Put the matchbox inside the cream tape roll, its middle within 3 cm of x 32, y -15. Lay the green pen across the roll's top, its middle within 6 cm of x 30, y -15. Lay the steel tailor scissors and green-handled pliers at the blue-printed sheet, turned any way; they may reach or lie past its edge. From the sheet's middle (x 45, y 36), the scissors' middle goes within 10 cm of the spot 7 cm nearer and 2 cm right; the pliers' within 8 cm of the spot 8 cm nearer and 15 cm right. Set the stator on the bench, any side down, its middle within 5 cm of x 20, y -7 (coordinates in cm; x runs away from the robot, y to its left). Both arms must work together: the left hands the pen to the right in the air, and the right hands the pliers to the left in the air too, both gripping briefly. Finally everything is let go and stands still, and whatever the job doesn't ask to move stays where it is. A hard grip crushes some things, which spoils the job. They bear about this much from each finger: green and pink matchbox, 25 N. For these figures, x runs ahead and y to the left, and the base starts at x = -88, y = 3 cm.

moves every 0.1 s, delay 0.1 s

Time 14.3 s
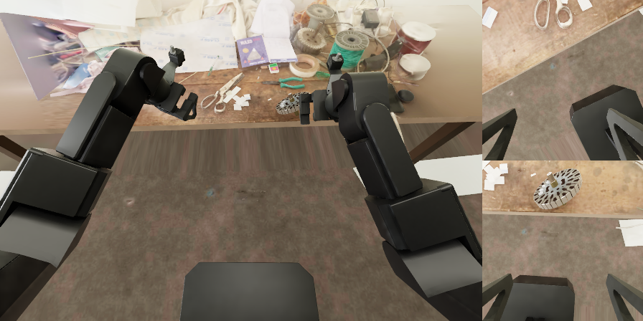C560 R550608346497589546600500508099e589598262 L458608350515594532590500457099e413585268

B521502500
B521503500
B521503500
B521503500
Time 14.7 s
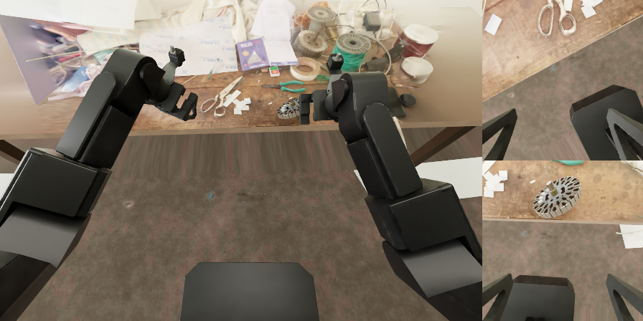C560 R549607342497589546600500506099e585597258 L456607348515594531590500455099e410585267

B521503500
B521503500
B521503500
B521503500
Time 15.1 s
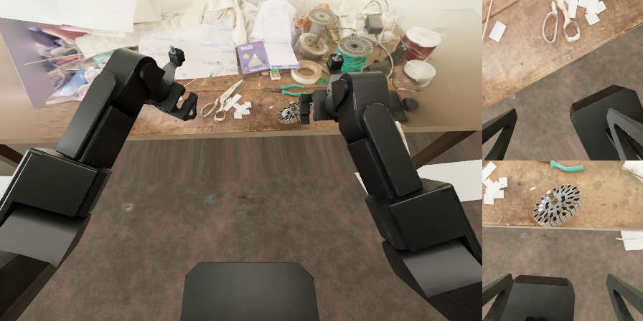C560 R550607344497589546600500506099e586597260 L457607350515594531590500456099e411584269

B521503500
B521503500
B521503500
B521502500
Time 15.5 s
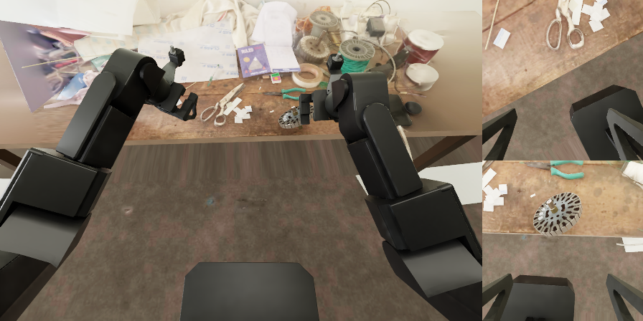C561 R552608345498589546600500505099e588598260 L459608351515594531589500455099e413585270

B521502500
B521502500
B521503500
B521503500
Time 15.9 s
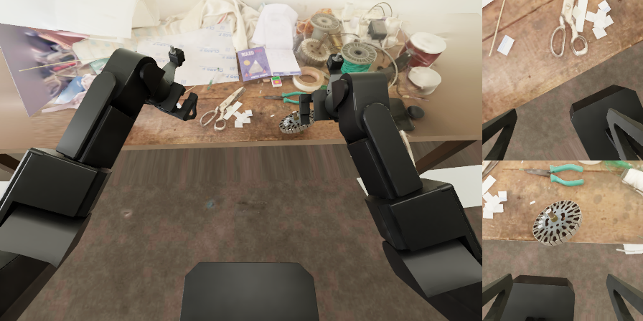C561 R547608343497589546600500506099e584598258 L455608348515594531590500456099e409585267

B521503500
B521503500
B520503500
B520503500
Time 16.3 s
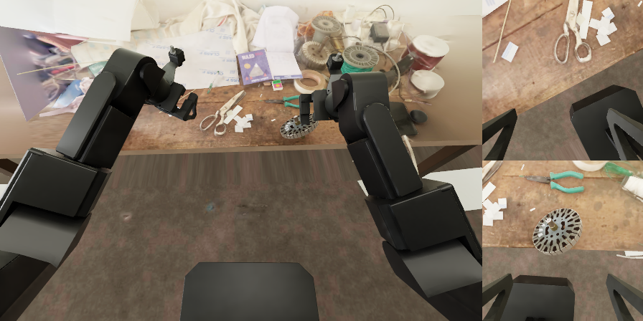C560 R551609347497589546600500507099e588599263 L459609352515594531590500456099e413586271

B520503500
B521503500
B521503500
B521503500
